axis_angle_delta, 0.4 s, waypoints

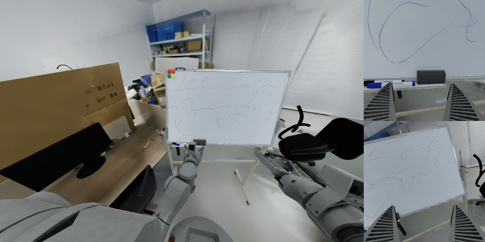R 364 -245 278, 94 3 -34, -8 -95 -30, 119. L 553 90 83, 89 0 -45, 0 -100 0, 119. Base. Head 12 36. Camera 49 37 674, 79 20 -58, 19 -98 -8

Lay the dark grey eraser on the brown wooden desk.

right position: 0.0 0.0 0.0
left position: 6.6 -4.3 -4.5; rotation: 0.44 -0.26 0.86 10.5
